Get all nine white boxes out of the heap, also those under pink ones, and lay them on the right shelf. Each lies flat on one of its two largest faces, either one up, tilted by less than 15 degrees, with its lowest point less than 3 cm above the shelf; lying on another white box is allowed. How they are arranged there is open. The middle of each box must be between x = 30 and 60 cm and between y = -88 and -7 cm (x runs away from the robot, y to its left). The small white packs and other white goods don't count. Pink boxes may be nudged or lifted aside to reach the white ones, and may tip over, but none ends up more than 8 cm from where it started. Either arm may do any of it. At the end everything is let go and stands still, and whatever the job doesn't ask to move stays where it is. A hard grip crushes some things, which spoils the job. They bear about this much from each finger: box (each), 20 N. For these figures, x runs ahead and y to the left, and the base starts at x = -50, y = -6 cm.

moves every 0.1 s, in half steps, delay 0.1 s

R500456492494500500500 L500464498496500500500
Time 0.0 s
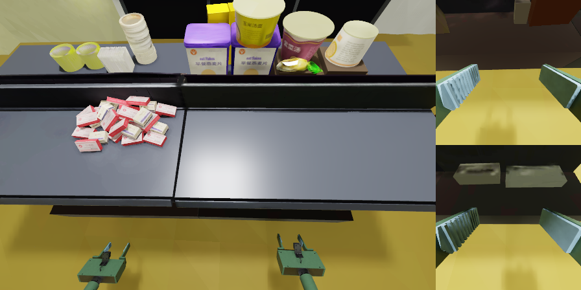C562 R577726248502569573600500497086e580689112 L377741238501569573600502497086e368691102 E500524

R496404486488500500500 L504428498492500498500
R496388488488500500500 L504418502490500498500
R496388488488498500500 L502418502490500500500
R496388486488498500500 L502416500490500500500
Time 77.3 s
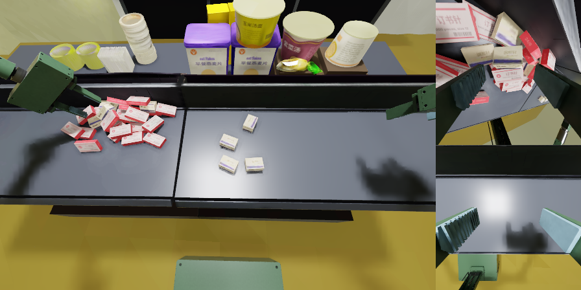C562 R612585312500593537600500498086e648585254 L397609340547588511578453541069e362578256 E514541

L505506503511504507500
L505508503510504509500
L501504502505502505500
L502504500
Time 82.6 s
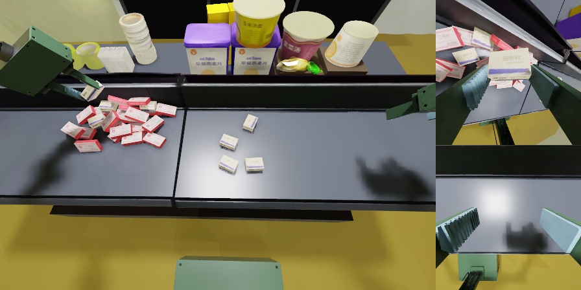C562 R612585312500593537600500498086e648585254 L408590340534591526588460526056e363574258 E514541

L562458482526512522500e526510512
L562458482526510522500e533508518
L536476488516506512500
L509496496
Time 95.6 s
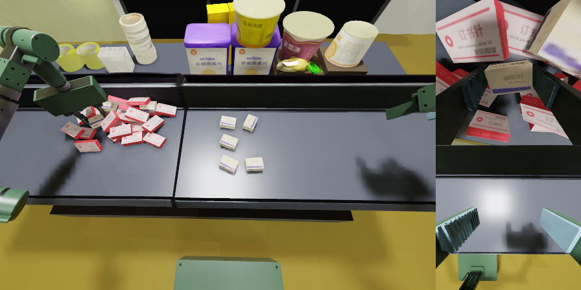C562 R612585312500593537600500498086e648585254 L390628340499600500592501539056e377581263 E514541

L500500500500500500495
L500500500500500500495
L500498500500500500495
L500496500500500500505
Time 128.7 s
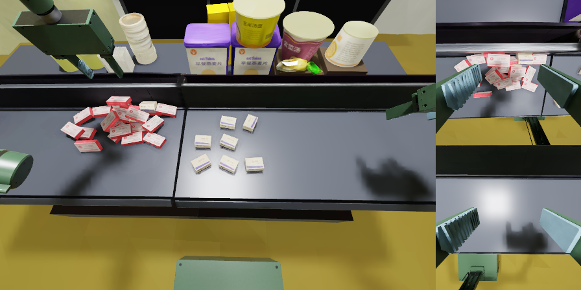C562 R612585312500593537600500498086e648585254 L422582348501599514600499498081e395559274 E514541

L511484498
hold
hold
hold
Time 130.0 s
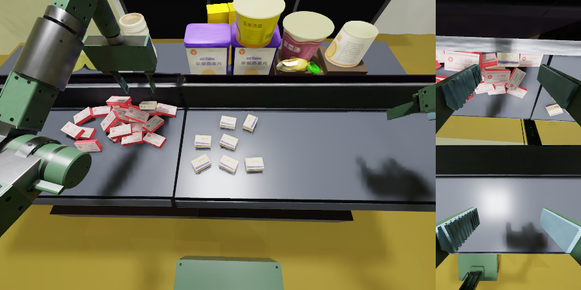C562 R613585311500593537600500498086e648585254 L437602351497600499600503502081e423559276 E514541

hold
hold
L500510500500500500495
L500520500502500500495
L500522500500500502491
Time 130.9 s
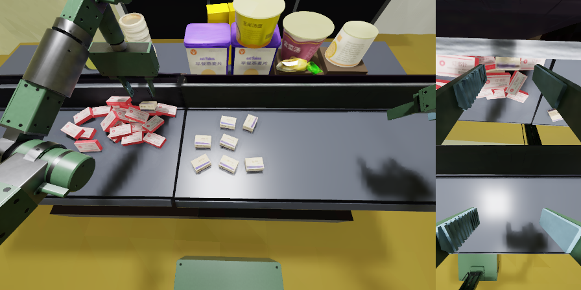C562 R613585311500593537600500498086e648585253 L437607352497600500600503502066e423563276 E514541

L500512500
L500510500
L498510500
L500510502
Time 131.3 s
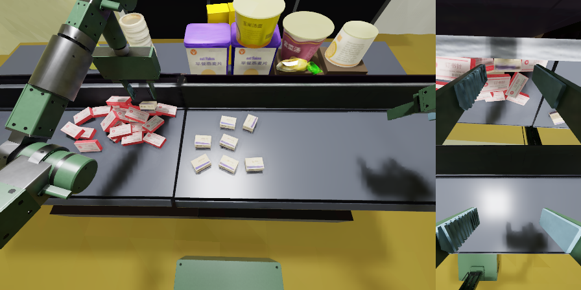C562 R613585311500593537600500498086e648585253 L437609351497600499600503502065e423564276 E514541

L500508502
L500508500
L500508500
L500508500
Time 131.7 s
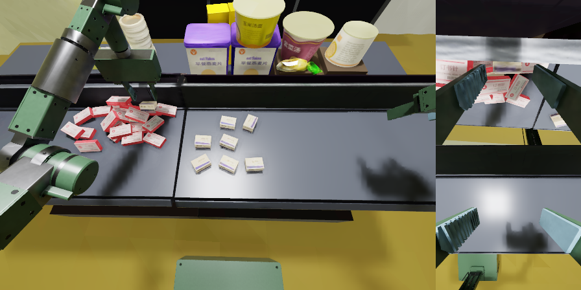C562 R613585311500593537600500498086e648585253 L437611352497600500600503502065e423565275 E514541

L500508500
L500510500
L500510500
L498508502
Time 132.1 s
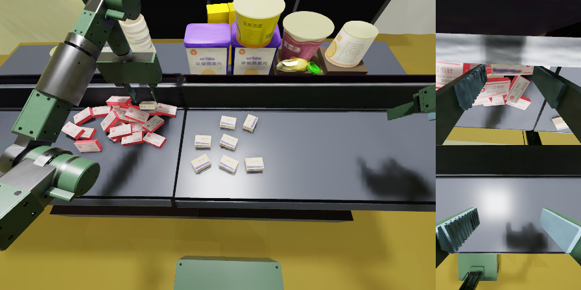C562 R613585311500593537600500498086e648585253 L437613352497600499600503502065e423567275 E514541

L498508502
L500504500
hold
hold
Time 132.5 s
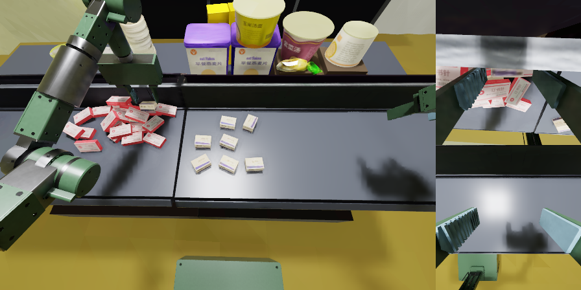C562 R613585311500593537600500498086e648585253 L437614352497600500600503502065e423567275 E514541

hold
L498504500
L496508499
L496508499
L498504502
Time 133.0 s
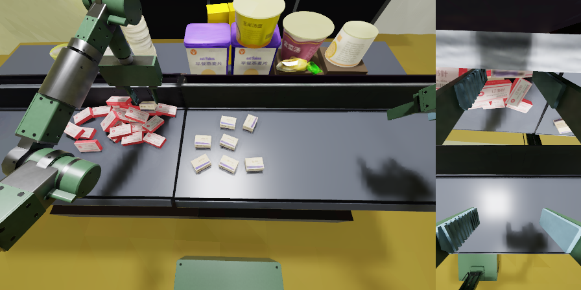C562 R613585311500593537600500498086e648585253 L437615352496600499600504502065e423568275 E514541

L500506502
L500508500
L500508500
L500508500
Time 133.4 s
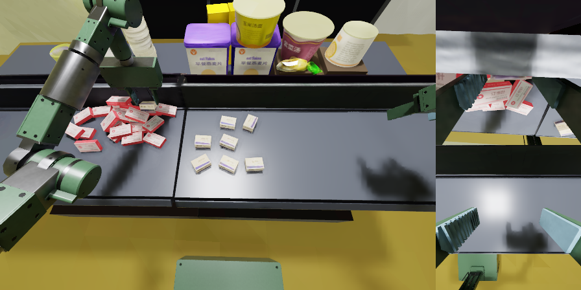C562 R613585311500593537600500498086e648585253 L437617352497600500600503502065e422569275 E514541

L500508500
L500504500
hold
hold
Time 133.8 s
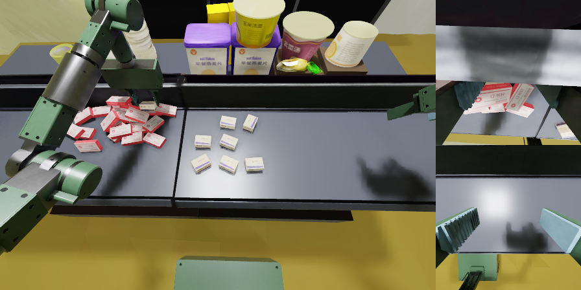C562 R613585311500593537600500498086e648585253 L436618352497600500600503502065e422570275 E514541

hold
L500500500500500502495
L500500500502500502495
L500500500500500500491
L500500500500500500491
L500500500500500500491
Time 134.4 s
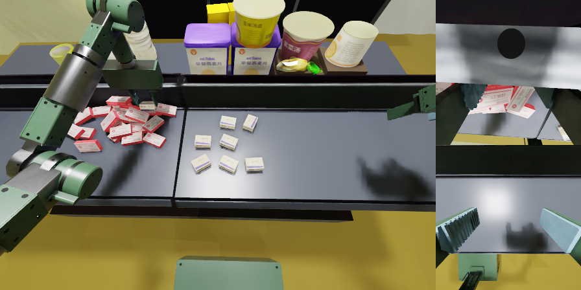C562 R613585311500593537600500498086e648585253 L436619352496600500600504502057e422570274 E514541

L500500500500500500491
L500498500500500500492
L500500500500500500495
L500500500500500500495
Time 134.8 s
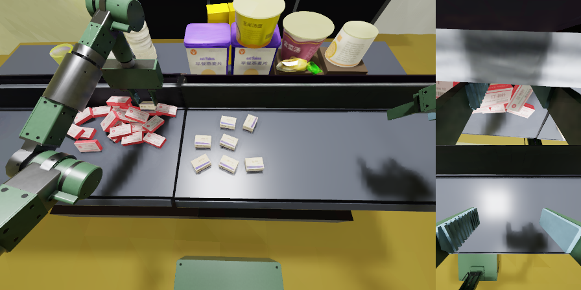C562 R613585311500593537600500498086e648585253 L436618352496600500600504502052e422570275 E514541

L500498500500500500505
L498496498
L497492495
L497490495
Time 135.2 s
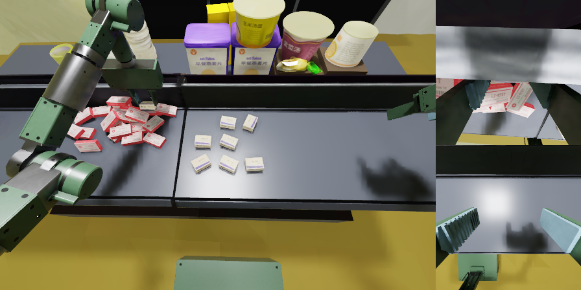C562 R613585311500593537600500498086e648585253 L436618352496600500600504502052e422570274 E514541

L494482490
L492474488
L491468486
L488464483
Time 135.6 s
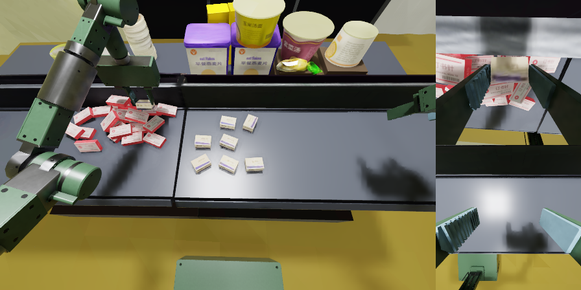C562 R613585311500593537600500498086e648585253 L435613350495600500600505502052e421570274 E514541

L492452490
L498440498
L529444490507514495500
L557452482514528493500
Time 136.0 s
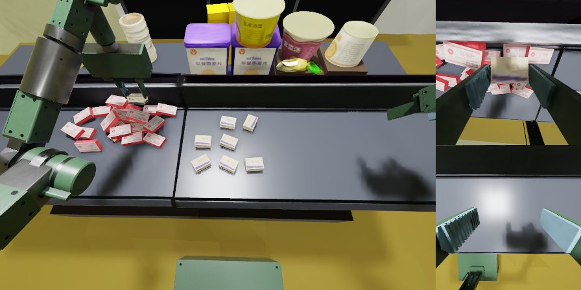C562 R613585311500593537600500498086e648585253 L433604348495600500600505502052e420568275 E514541

L564458480516532493500
L562460479516530493500
L565458478516530491500
L565460478516532491500
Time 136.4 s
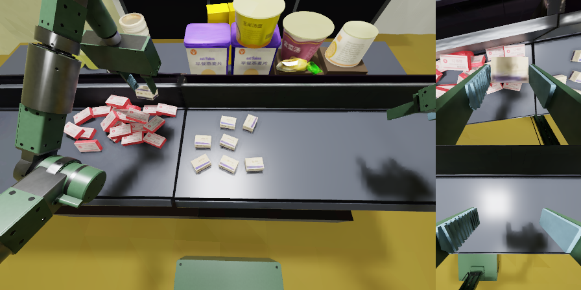C562 R613585311500593537600500498086e648585253 L447593343503599513598500478052e423573274 E514541

L536478488509518496500e498504500
L507496497e491498502
hold
hold
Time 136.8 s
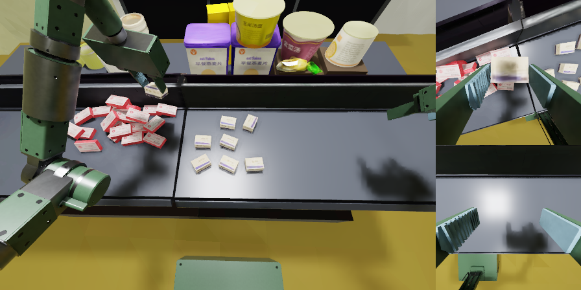C562 R613585311500593537600500498086e648585253 L455589341507598518594499466052e424574273 E514541

hold
L529514498502506498500e509512496
L605552491509522498500e535540483
L694592469517542496500e561572467
L754606432519554488500e579590451
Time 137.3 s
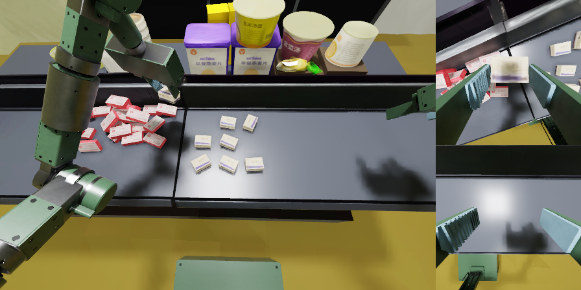C562 R612585312500593537600500498086e648585254 L463593341509597521592500461052e427578272 E514541

L769594395517556479500e582588441
L735570380513550478500e569574442
L650538410508532483500e544544459
L558512462502512492500e518516484
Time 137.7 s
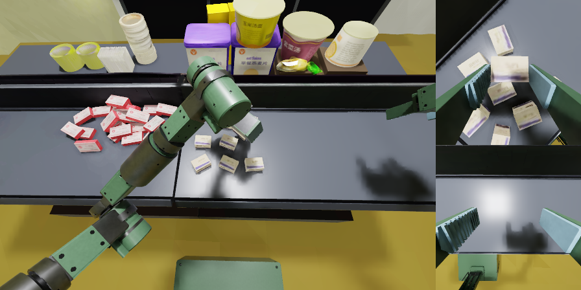C562 R612585312500593537600500498086e648585254 L521614319533591526567497426052e444596260 E514541

L510502494
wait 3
L498506500
L498514500
L500516500
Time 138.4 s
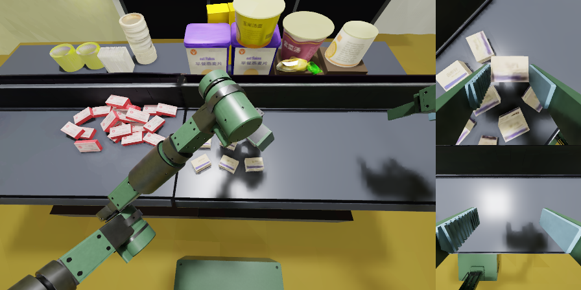C562 R613585311501593537600500497086e648585253 L526614316536590525564496423052e446598258 E514541

L500514500e472492514
L500512500e467488519
L498510502
L498510502
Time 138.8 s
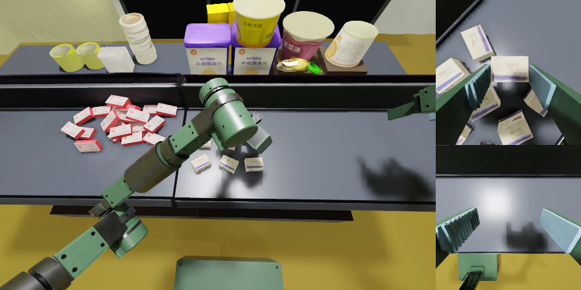C562 R613585311501593537600500497086e648585253 L525618316536590525564496423052e441598260 E514541

L500508500
L500508500e481492510
L500510500e478490514
L498508502
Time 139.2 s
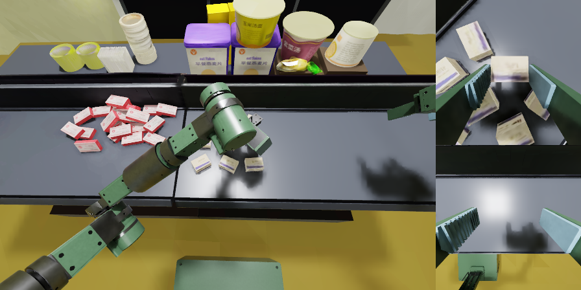C562 R613585311501593537600500497086e648585253 L526620316536590525564496423052e439598261 E514541

L500508500
L500508500
L500508500
L500508500
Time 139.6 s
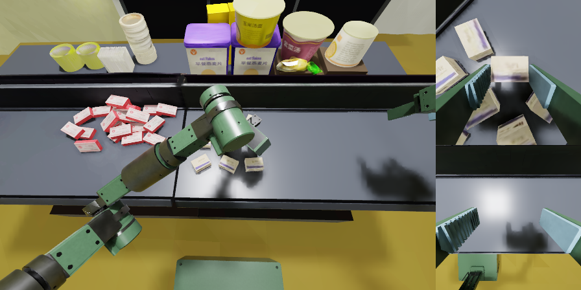C562 R613585311501593537600500497086e648585253 L525621316536590525564496423052e438598261 E514541

L500508500e488496506
L500506500e488494506
hold
hold
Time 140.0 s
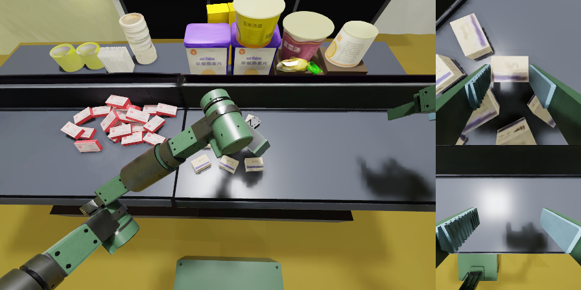C562 R613585311501593537600500497086e648585253 L525623316536590525564496423052e436598261 E514541

hold
hold
L500500500500500500514
L500500500500500500512
hold
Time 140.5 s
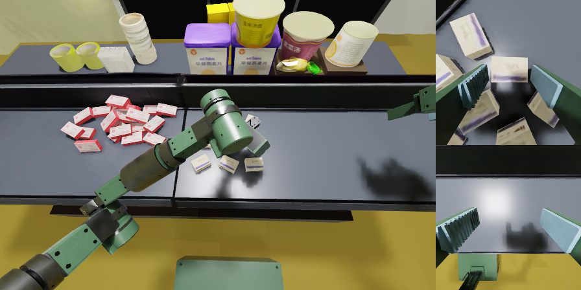C562 R613585311501593537600500497086e648585253 L525623316536590525564496423063e436598262 E514541

hold
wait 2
L491476494
L480454487
L487430493
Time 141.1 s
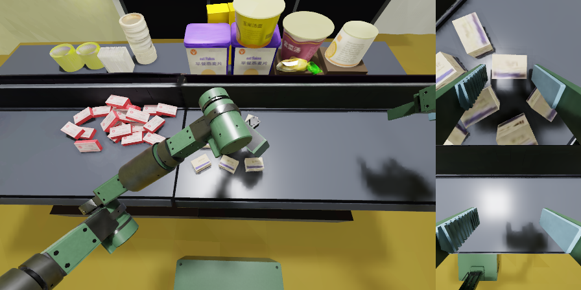C562 R613585311501593537600500497086e648585253 L524621315535590525564496423064e436596262 E514541

L498412500
L500446502
L502484500
hold
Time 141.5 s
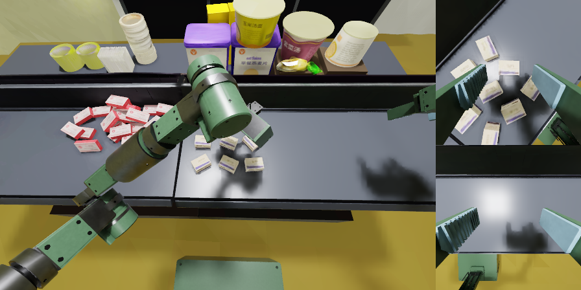C562 R613585311501593537600500497086e648585253 L523607315536590526564496423064e437590265 E514541

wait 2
L495502503502502502500e498498502
L483506511503504507500e495496503
L466510521503508513500e492492506
L452514530504512519500e488488509
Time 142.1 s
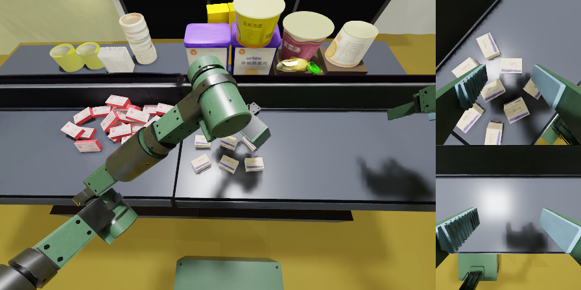C562 R613585311501593537600500497086e648585253 L521609316533591525562499422064e436590266 E514541

L438516537505514524500e483484511
L423516542506516526500e477484511
L410516545503518530500e475480513
L401516545501520533500e474476515
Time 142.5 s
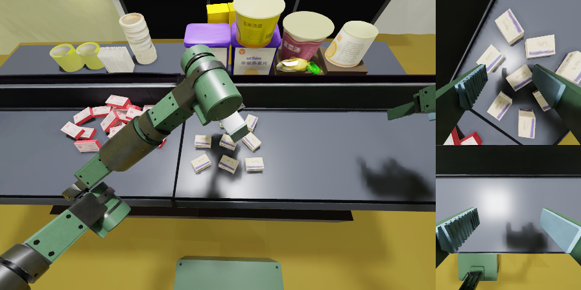C562 R613585311501593537600500497086e648585253 L509612323521594525552511416064e433587268 E514541

L394510543498522534500e474474515
L386506542496524534500e472474514
L383500537492524533500e470472514
L382496530489522532500e472470514
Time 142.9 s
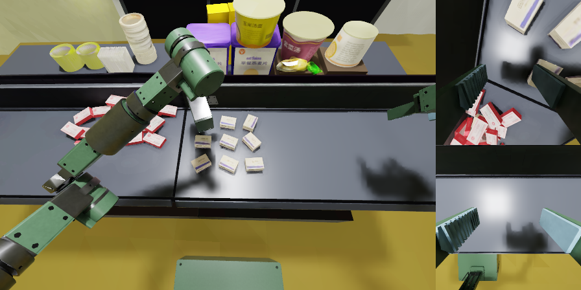C562 R613585311501593537600500497086e648585253 L482615333498598521529521407064e427581271 E514541

L383492527487522530500e473470512
L387488519486522527500e471472512
L394486513484520525500e473472510
L404484509483518521500e477472509
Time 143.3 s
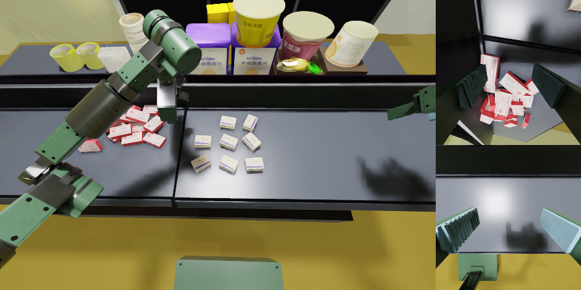C562 R613585311501593537600500497086e648585253 L460614338481597514510516402064e421576273 E514541

L415482505482514516500e480474508
L425482503484512515500e484478507
L442484501487510511500e485484505
L459490499490508506500e489488504
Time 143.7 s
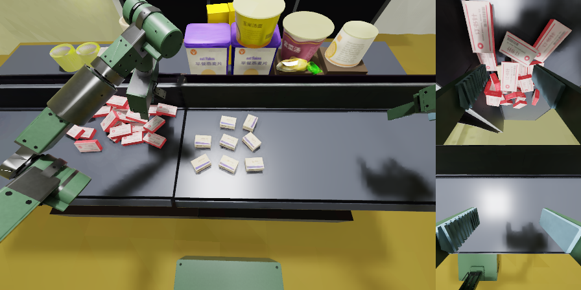C562 R613585311501593537600500497086e648585253 L440610339467595503495502400064e416571275 E514541

L478494499495504503500e492494500
L492498500e498498502
hold
hold
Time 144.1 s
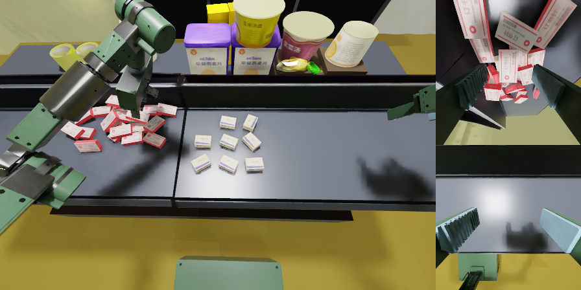C562 R613585311501593537600500497086e648585253 L435609339465594501493498400064e415570275 E514541

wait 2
L496506499500506500500
L494512501498512502500
L494512501498512502500
L496508499498508500500
L496510499498508500500
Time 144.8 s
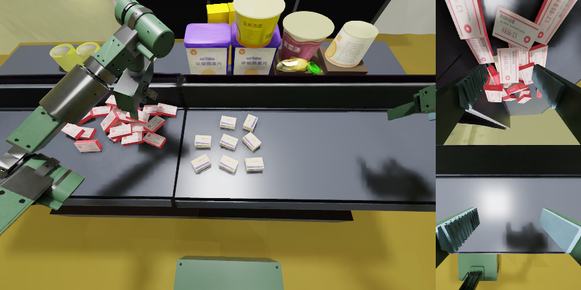C562 R613585311501593537600500497086e648585253 L434611339465594502486497401064e413571275 E514541

L496510501498508500500
L496510501498508500500
L496508499500508500500
L496508499500508500500
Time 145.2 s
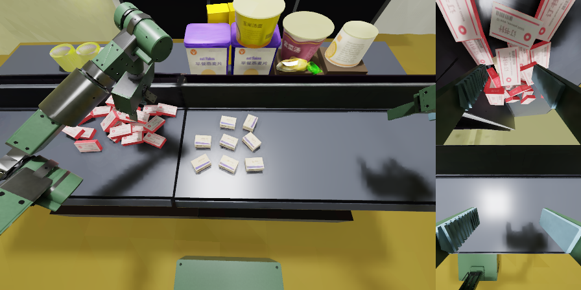C562 R613585311501593537600500497086e648585253 L433612339465594503480496402064e412572275 E514541

L498506500
L498506500
L498508502
L498508502
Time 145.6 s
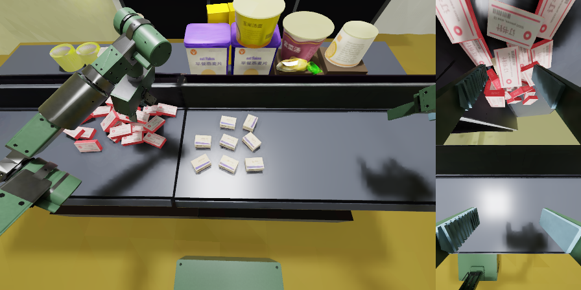C562 R613585311501593537600500497086e648585253 L432614339465594504477496403064e410573274 E514541

L496508499
L496508499
L496510499
L498510500
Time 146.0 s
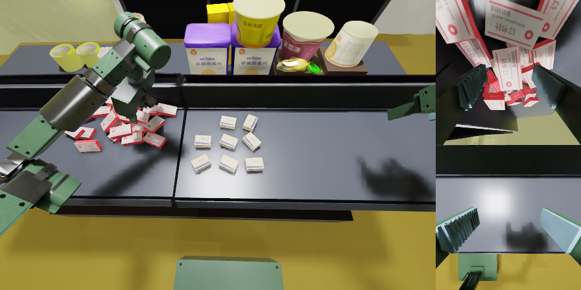C562 R613585311501593537600500497086e648585253 L432616339465594504477495403064e409574274 E514541

L498506502
hold
hold
hold
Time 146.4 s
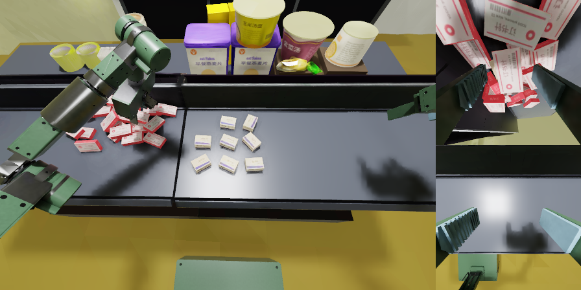C562 R613585311501593537600500497086e648585253 L432617339466594504477496403064e409575274 E514541

hold
L500502500
L498506500
L498508500498500502500
L498506500
L498506500
L498508500
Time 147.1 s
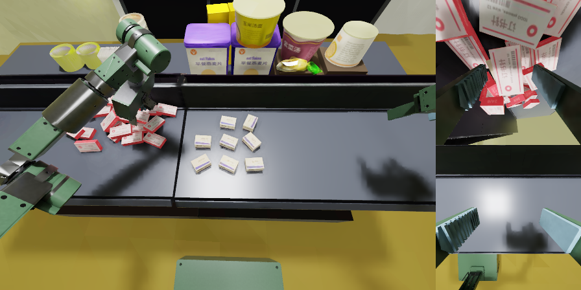C562 R613585311501593537600500497086e648585253 L430619339465594503477494403064e409575274 E514541

L498508500
L498508500
L498504502
hold
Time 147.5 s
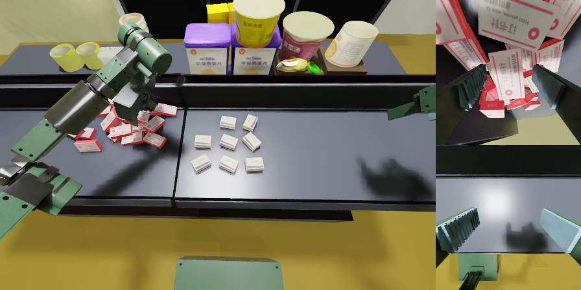C562 R613585311501593537600500497086e648585253 L431620339465594503477494403064e409576273 E514541

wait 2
L500502498500500500495
L500500500500500500495
L500500500500500500491
L500500500500500500491
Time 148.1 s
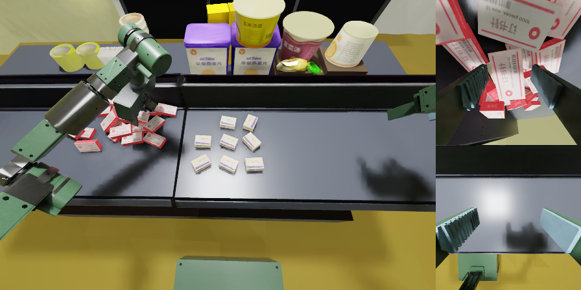C562 R613585311501593537600500497086e648585253 L430620339465594503477494403061e409576273 E514541

L500500500500500500491
L500500500500500500491
L500500500500500500491
L500500500500500500491
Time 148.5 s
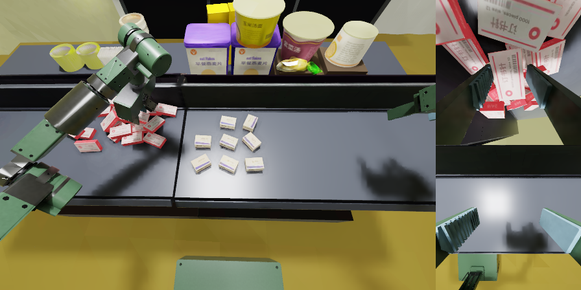C562 R613585311501593537600500497086e648585253 L430620339465594503477494403047e409576273 E514541

L500500500500500500491
L500500500500500500491
L500500500500500500495
L500498500500500500495
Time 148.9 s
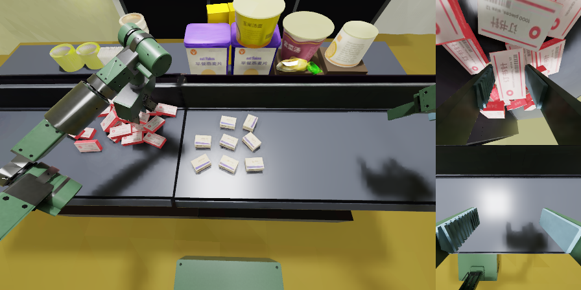C562 R613585311501593537600500497086e648585253 L430620339465594503477494403041e409576273 E514541

L500498500500500500495
L500496500500500500505
L500490500
L500488500
L500478500
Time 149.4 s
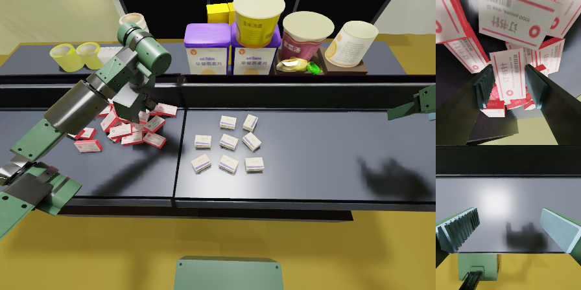C562 R613585311501593537600500497086e648585253 L430620339465594503477494403041e409576273 E514541

L500470500
L500450500
L500434500
L500458500
